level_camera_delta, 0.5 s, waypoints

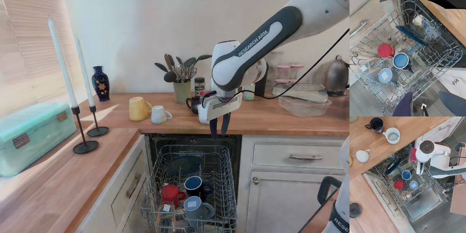R 151 376 704, -5 100 2, 77 3 64, 51. Camera 446, -2 38 92, 100 6 0

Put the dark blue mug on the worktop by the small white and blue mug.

R464639507500426489493
